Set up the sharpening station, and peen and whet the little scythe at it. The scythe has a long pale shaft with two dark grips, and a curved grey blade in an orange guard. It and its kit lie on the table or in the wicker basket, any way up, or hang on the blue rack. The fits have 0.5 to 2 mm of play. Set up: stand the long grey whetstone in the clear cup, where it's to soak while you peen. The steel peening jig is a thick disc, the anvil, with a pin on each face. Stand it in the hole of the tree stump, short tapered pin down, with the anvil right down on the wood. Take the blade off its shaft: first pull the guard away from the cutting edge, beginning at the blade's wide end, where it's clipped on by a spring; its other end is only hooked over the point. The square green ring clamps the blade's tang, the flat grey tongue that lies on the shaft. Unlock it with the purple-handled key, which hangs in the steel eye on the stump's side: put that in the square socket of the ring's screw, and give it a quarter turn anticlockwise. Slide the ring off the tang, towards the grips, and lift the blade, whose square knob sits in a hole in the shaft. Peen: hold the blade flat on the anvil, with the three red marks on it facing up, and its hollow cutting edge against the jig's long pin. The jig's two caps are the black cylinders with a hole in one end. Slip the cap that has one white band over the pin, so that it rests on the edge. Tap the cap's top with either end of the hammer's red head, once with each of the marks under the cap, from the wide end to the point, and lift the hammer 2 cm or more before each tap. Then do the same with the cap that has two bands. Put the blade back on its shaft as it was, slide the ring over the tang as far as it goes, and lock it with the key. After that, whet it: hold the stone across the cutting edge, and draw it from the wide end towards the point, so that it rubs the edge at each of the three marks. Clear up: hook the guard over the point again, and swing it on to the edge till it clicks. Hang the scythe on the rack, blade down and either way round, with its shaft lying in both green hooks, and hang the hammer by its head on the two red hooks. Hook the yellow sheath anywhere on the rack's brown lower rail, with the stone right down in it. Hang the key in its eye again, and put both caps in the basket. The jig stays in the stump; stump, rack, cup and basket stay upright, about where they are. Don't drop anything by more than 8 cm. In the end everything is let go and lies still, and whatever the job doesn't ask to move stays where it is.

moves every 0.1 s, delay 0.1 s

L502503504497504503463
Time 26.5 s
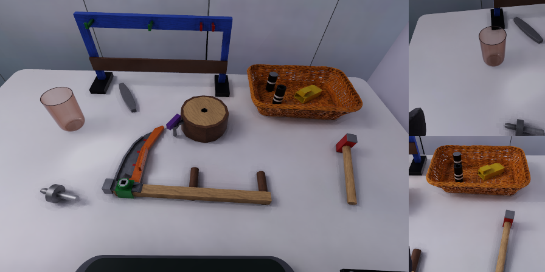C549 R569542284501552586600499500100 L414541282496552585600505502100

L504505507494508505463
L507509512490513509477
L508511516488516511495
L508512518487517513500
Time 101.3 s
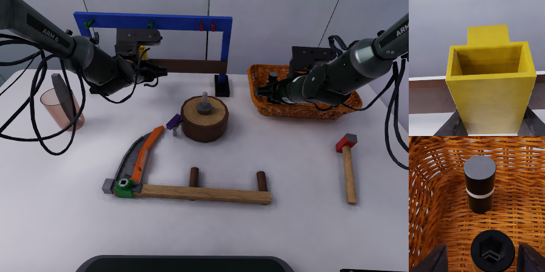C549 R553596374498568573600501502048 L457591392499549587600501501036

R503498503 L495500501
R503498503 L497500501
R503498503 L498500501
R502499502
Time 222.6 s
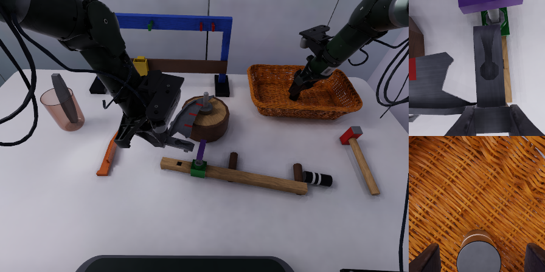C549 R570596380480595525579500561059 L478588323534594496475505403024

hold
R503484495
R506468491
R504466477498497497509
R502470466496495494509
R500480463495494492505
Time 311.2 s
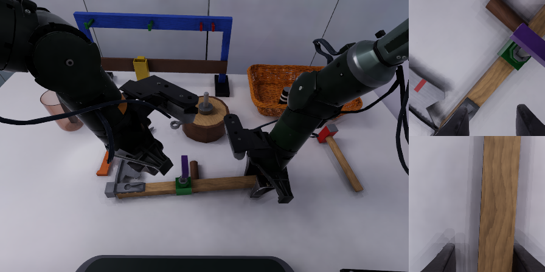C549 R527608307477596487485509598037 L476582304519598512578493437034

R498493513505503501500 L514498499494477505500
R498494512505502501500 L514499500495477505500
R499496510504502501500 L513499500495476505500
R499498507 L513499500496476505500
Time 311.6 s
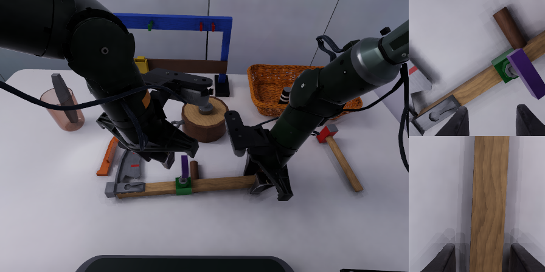C549 R527607309476597490485506599037 L482580304512599511592493461034

R499499504 L513499500496476505500
R499499502 L509501499497484504500
L508502499498486504500
L507503498498487504500
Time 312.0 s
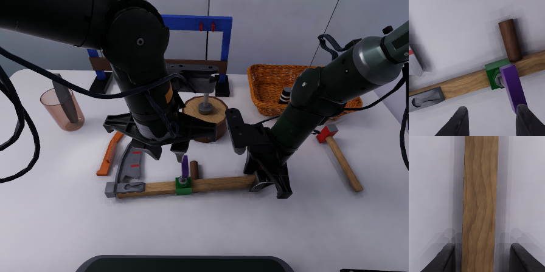C549 R527607310476597492486505599037 L486578305505599510599496485034

L508503498498486504500
L508504499497486504500
L509504499497486503500
L509504499497486503500
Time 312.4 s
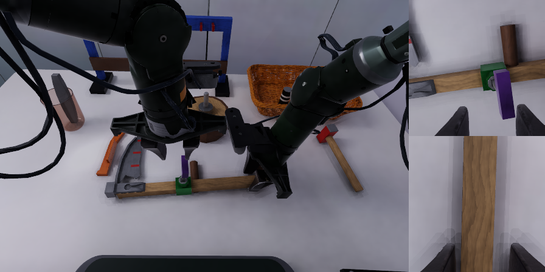C549 R527607310476597492487505599037 L489578306501600509600498502034

L507504498497490503500
L503505497498495503500
L501505496
L501505496
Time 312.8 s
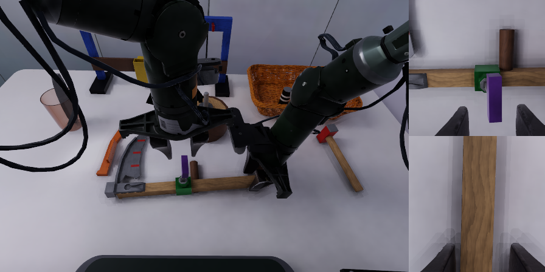C549 R527607310476597492487505599037 L491578306499600507599500513034

L501505496
L501505497
L501504498
L500502499
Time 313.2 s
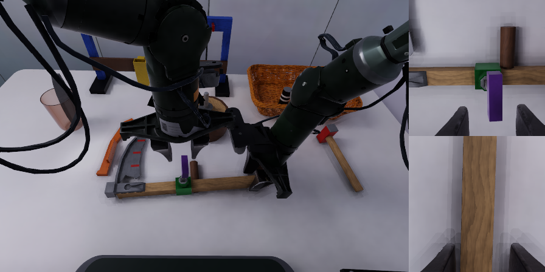C549 R527607310476597492487505599037 L491579305498600507599501513034

hold
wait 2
L501507500498502499494
L501513499495503499494
L501513500495503499500
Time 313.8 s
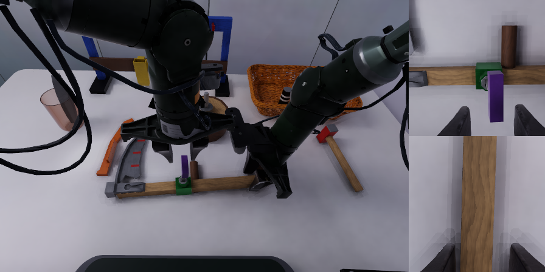C549 R527607310476597492487505599037 L491580305497600506599502512030

L500514500496502499500
L500512501
L500512502
L499509501
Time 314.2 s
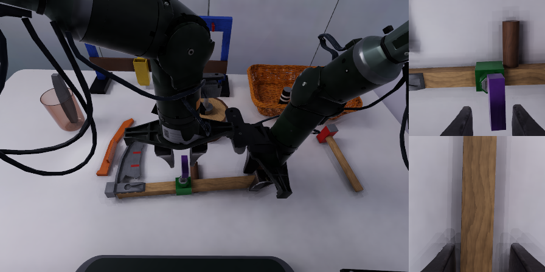C549 R527607310476597492487505599037 L491583305497600503600503509029

R500501499499501500500 L499510501
R500501498499503500500 L499510500
R500502496499504500500 L499512500
R500502496500504500500 L499511500
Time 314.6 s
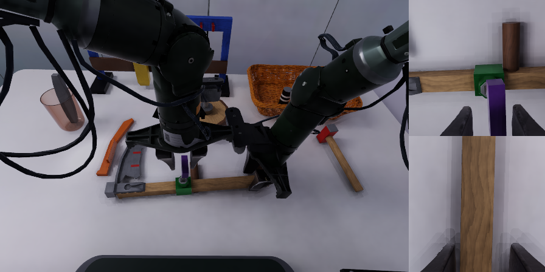C549 R527607310475597492488505599037 L491586305497600503600503509029

R501502495 L499508501
R502502494 L499505501
R502502494 L498504501
R502502494 L498503501
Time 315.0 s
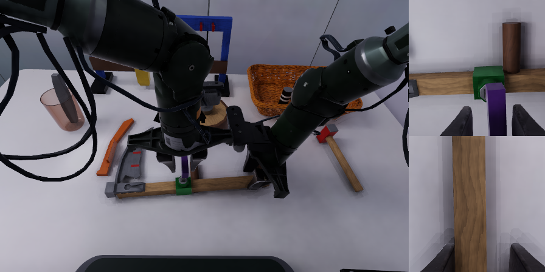C549 R526607311475597495491503600037 L491587305497600502600503509029

R502502495 L498503501
R501501497 L499503500
R500501498
hold
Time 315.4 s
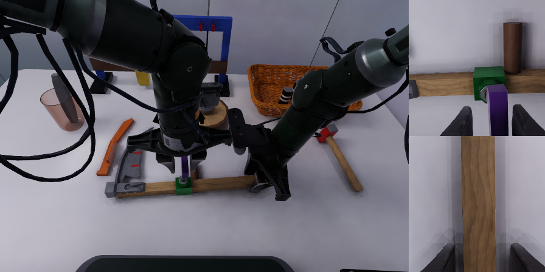C549 R527607310475597493491505600037 L491588305498600502600502509029

hold
hold
hold
R500500500500500499462 L500500500500500500471
R500500500500500499462 L500500500500500500471
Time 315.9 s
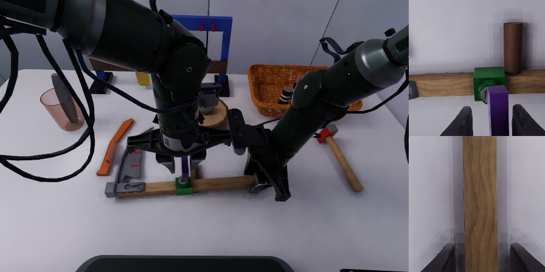C549 R527607309475597493491505600030 L491588305498600502600502509022

R501500500500500500477 L500500500500500500485
R501500501500500500480 L500500500500500500489
R501500501500499500480 L500500500500500500489
R501500500500499500480 L500500500500500500489
R500500500
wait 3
L500498499501500501490
L500496498503501502490
L498495497504500503490
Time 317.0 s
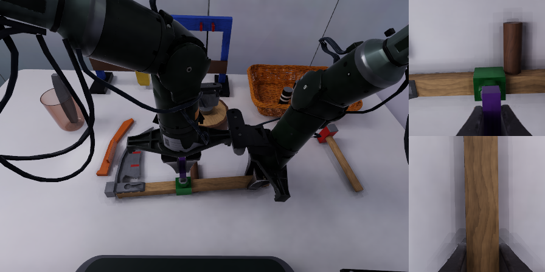C549 R527607309475597493492505600020 L491588305498600502600502509012

L498494496504500503490
L491494496503500503490
L485495496
L481495497
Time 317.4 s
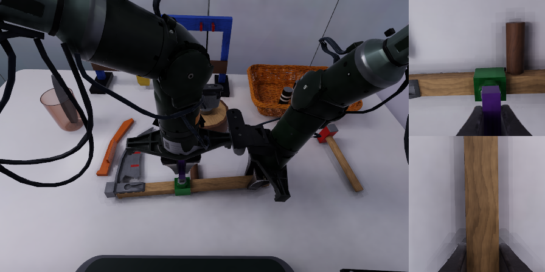C549 R527607309475597493491505599020 L490588304495600505600504509012

L480495498
L479495498
L480496499
L480496499
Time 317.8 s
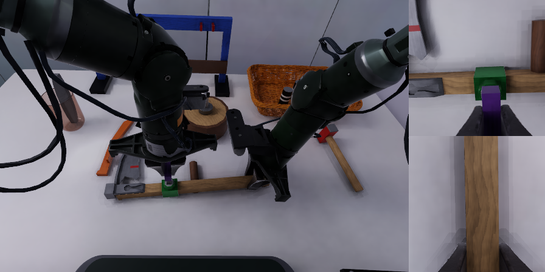C549 R527607309475597493490505599020 L483588303494600505599505510012

L480496499
L479496499
L479496499
L479496499
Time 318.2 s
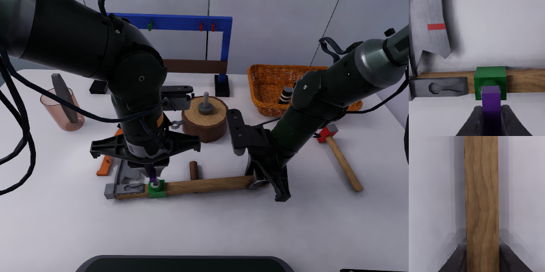C549 R527607309475597493490504599020 L477588302494600505599505510012

L480496499
L479497499
L479497499
L485497499
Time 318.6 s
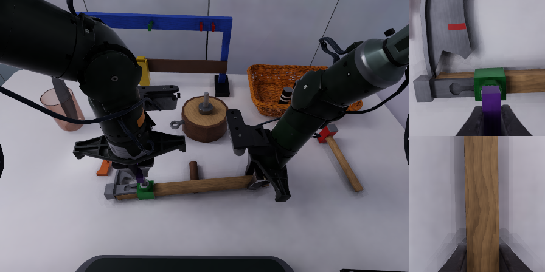C549 R527607309475597493490504599020 L471588302495600505599504510012

L487497499
L488496499
L487496499
L490497499
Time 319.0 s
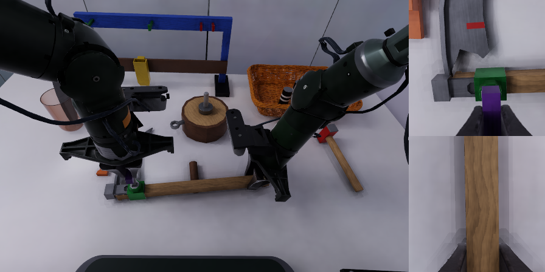C549 R527607309475597493490504599020 L467588301495600505599504510012

L491497500
L491497500
L490496500
L489497499
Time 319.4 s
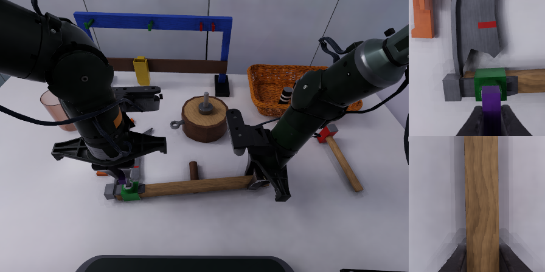C549 R527607309475597493490505599020 L464588301495600505599505510012

L491497499
L494497500
L496497500
L496497500
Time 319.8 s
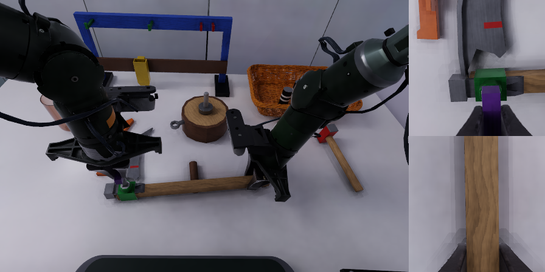C549 R526607309475597493490505599020 L463588301496600506600504509012

L496497500
L496497500
L497497500
L497498500
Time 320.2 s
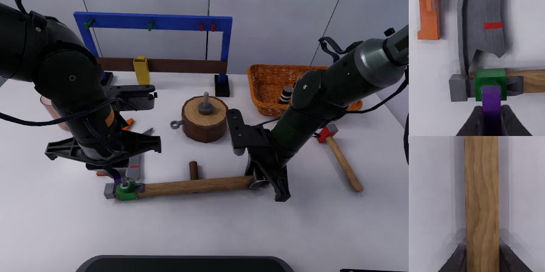C549 R526607309475597493490505599020 L463587301496600506600503509012

L497499499
L498500499
L498500499
L498500499
L498500499
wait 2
L499501499500506500490
L500502498501511499490
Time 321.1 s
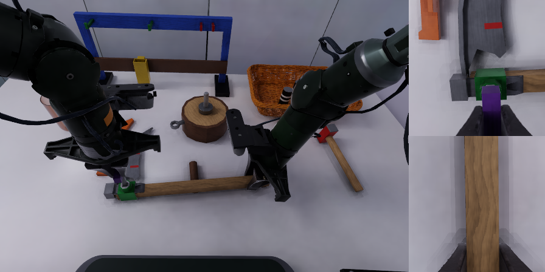C549 R526607309475597493490505599020 L462587301497600506600503509012

L500503498501518498490
L501503498501522498490
L500503499500524498490
L500503499500525499490
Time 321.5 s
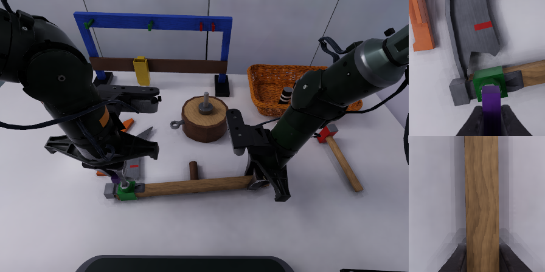C549 R526607309475597493490505599020 L462587301499600508599501489012

L501503499500525499490
L501503499500525499490
L500503499500525499490
L500503499500525499490
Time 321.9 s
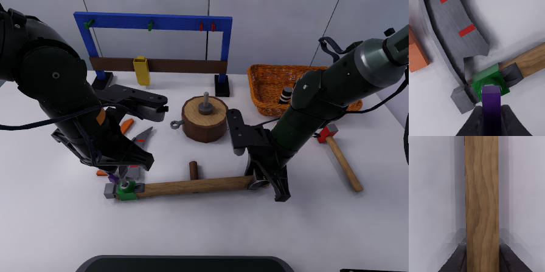C549 R526607309475597493490505599020 L462587301502600508593501462012

L500503499500525499490
L500503499500525499490
L500503499500525499490
L500503499500525499490
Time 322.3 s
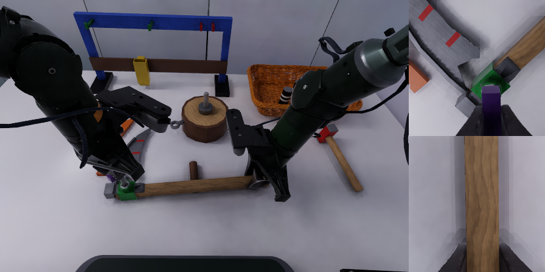C549 R526607309475597493490505599020 L462587301505600507578500438012

L500503499500525499490
L501503499500525499490
L501503499500524499490
L502503500500524499490
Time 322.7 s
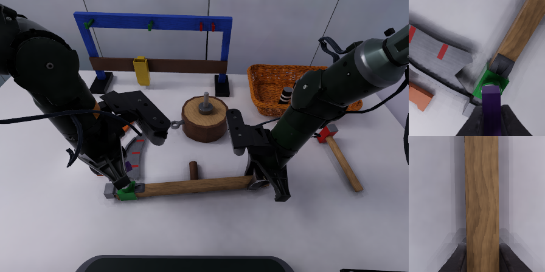C549 R526607309475597493490505599020 L461587302508600505558500418012

L502503500500524499490
L502503500500525499490
L502503500500525500490
L502503500500525500490
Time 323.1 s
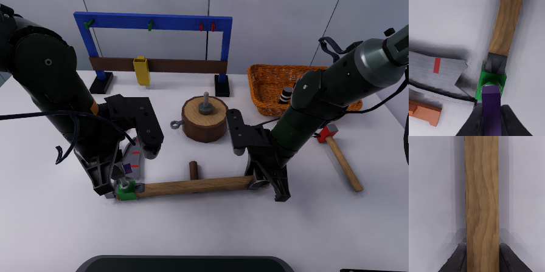C549 R526607309475597493490505599020 L461587302510599504533500406012

L502503501500525500490
L501503501499525500490
L501503501499525500490
L501503501499524499490
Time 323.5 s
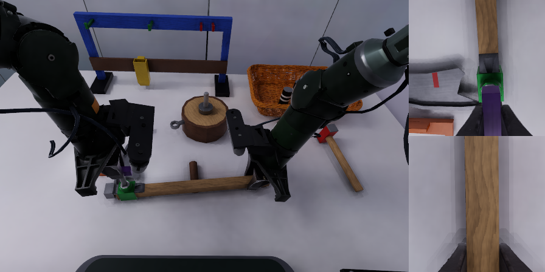C549 R526607309475597493490505599020 L461587302511599501505501400012

L501503501499516499490
L502503501499508500490
L502503500499497500490
L503503500499491500490
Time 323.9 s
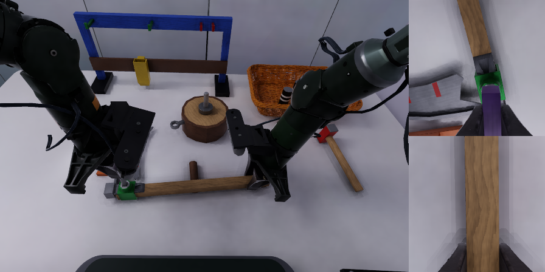C549 R526607309475597493490505599020 L461587303512599499490500401012

L503503501499483500490
L504503501499478500490
L503503501499483500490
L503503501500490500490
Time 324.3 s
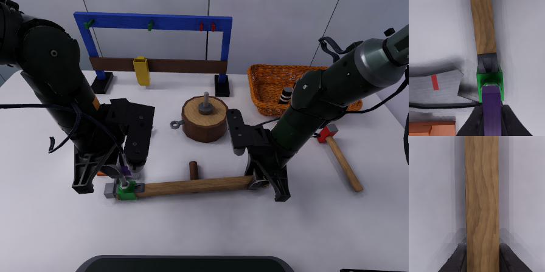C549 R526607309475597493490505599020 L461587303511599500506499400012

L504503500501496500490
L504503500
L503503500
L503503500
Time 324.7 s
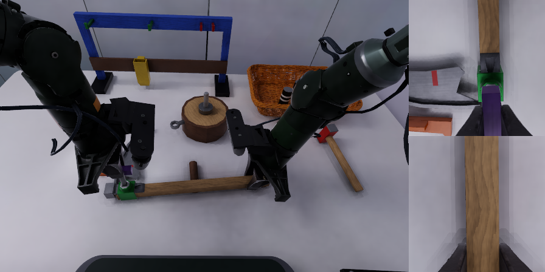C549 R526607309475597493490505599020 L461587303511599500511499401012

L503502500
L503501501
L503501501
L503500501
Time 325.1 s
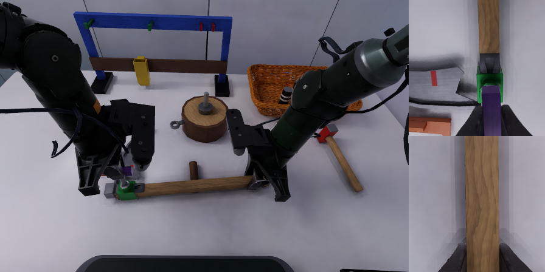C549 R526607309475597493490505599020 L461587302511599501512500401012

L502500501
hold
L500499500
L498497499
L497494498
L496490498
L496482499
L496475499
L496479499
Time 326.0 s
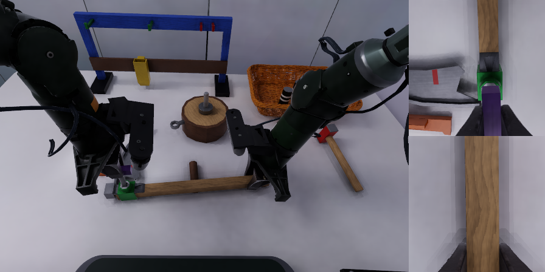C549 R526607309475597493490505599020 L461585302511599501512500401012

L498485501
L500490504
L502492506
L502492506502499498490
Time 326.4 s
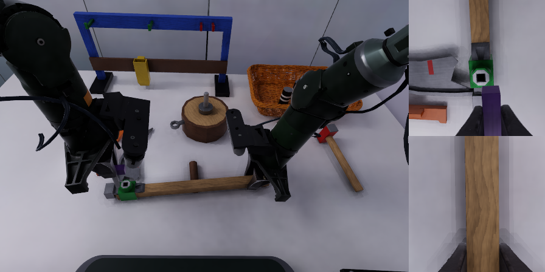C549 R526607309475597493490505599020 L459583300509600499511498401012

L502492506502499498490
L502493505
L501496503
L500498501
